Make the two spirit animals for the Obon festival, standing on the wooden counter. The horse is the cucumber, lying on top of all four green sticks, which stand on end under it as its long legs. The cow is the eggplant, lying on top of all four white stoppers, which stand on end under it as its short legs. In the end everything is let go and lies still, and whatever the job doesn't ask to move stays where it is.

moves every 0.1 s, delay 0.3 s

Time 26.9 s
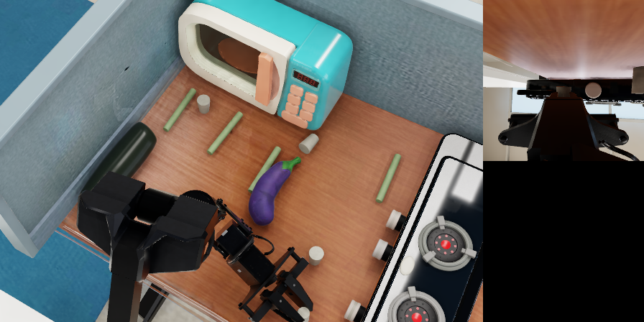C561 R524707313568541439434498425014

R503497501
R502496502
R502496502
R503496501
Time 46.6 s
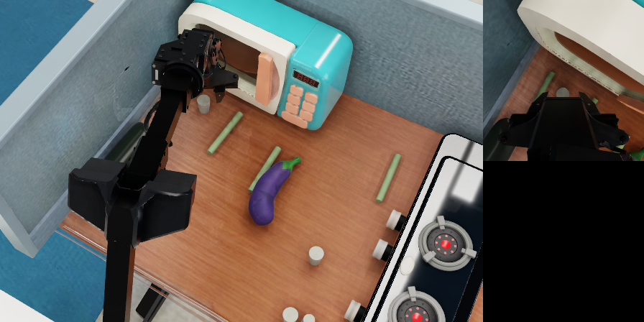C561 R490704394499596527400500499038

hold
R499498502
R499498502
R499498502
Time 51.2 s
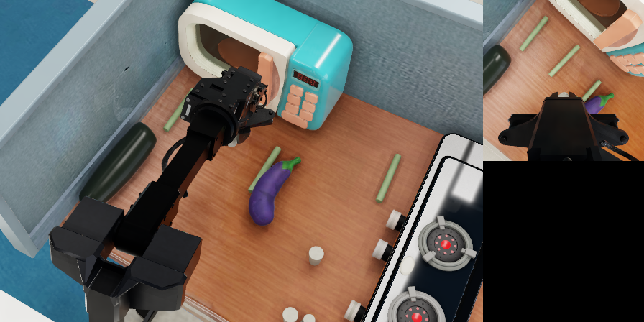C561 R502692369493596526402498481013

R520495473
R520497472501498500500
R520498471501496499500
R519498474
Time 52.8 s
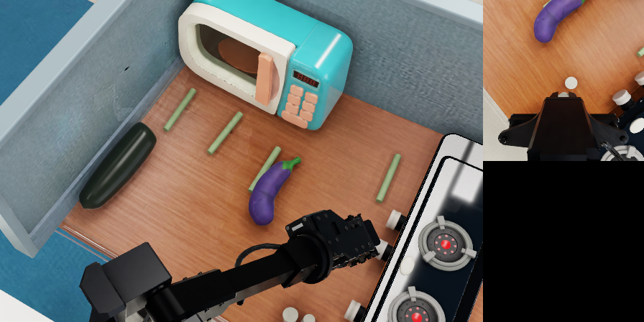C561 R527701330489596525407498464013

R502503498
R501505498
R501506498500498499500
R501503499
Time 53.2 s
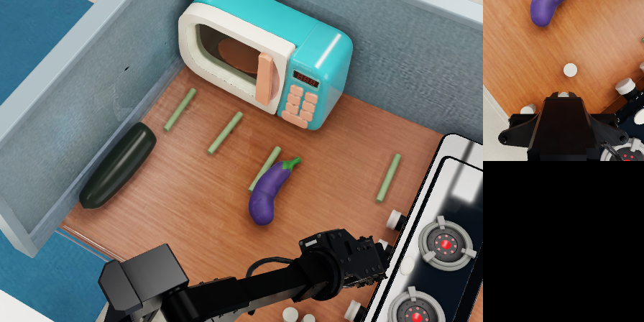C561 R529704326488596525407498464013

R501503500
R500505500
R500506500501501499500
R500502501
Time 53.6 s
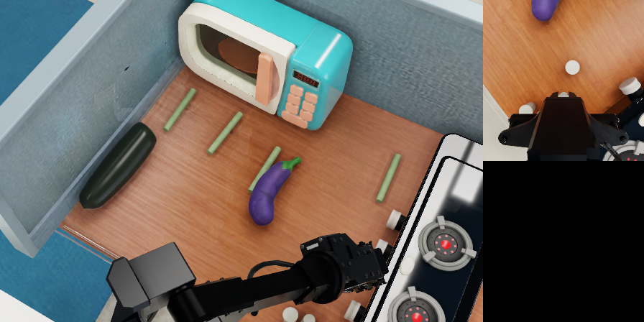C561 R529707325488596524407498462013

hold
R501498501
R501498501
R502499501
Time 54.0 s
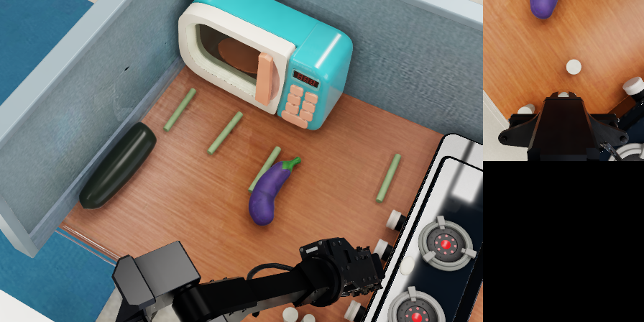C561 R529709325488596525407498463013

R502499501
hold
hold
R501501500
R501503500
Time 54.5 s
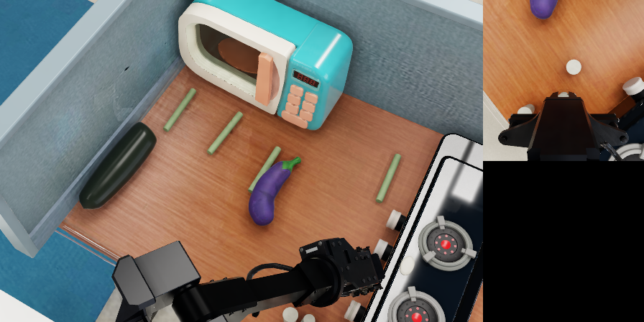C561 R529709325488596525407498463013

R500505499499500501500
R498506499
R498506499
R499505499
R499504499499500501517
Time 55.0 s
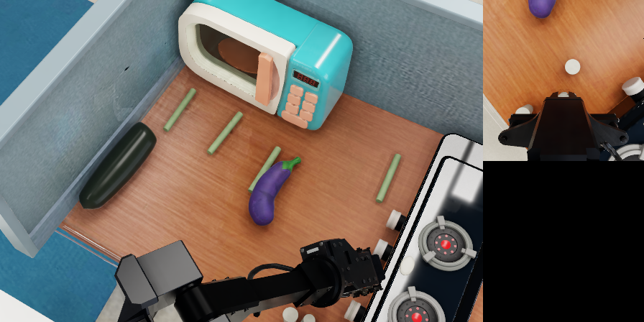C561 R529709325489596525407499463013

R499502499499500501517
R499501500499500501510
hold
R499501499
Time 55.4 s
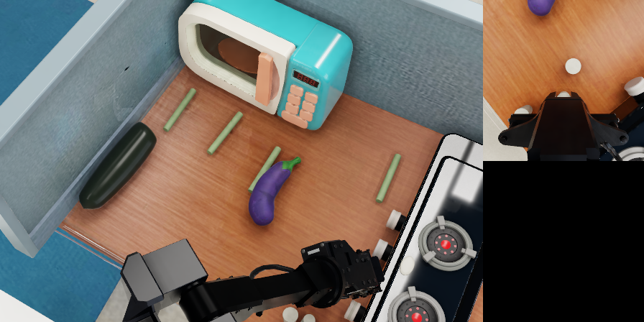C561 R529711325489596525407499463023

hold
hold
hold
hold
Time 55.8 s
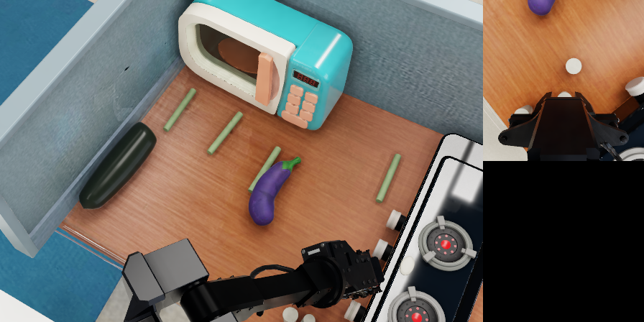C561 R529711325488596525407498463029

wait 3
R500492503500499499500
R500483506
R500481509497497497510
R500480511495495495510
R496486518492492495505
R495492521490491495500
R496496516494493497500
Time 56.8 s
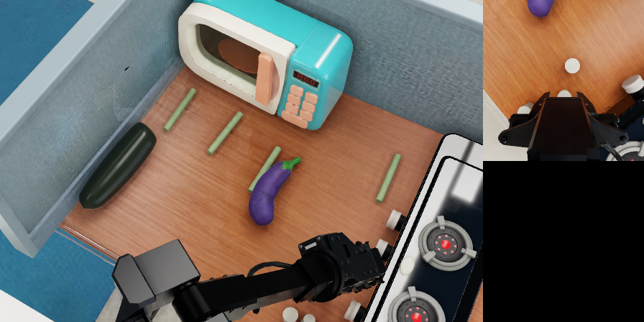C561 R529708325489597520407497463035

R497498513496495497500
R499499511496496496500
R498498513496495496500
R498499510497496498500
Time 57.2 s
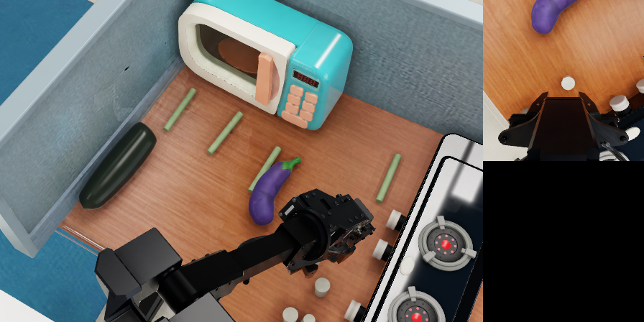C561 R528704331494599511410499455038

R497502507497497499500
R497504505496497499500
R497503504497497499500
R497504502
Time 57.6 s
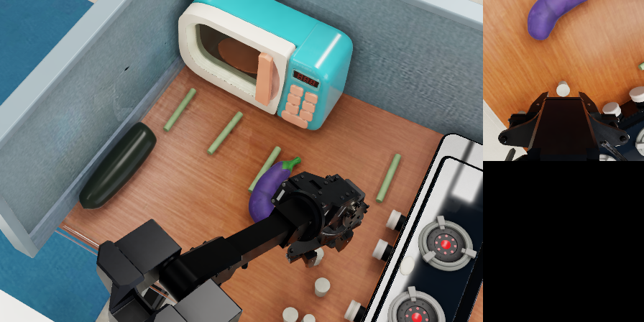C561 R529704335499600505412501452038

R497505501499499501500
R498504501
R499501501
hold
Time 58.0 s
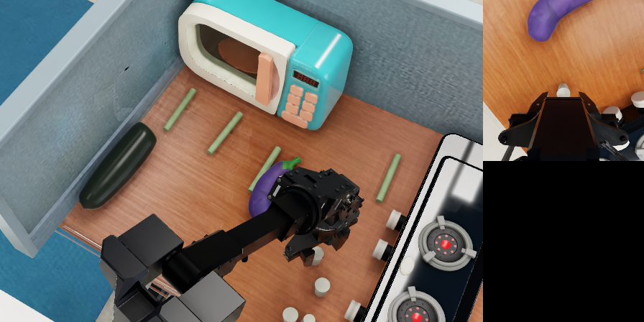C561 R528705335499600502413500450038

hold
hold
R499500502
hold
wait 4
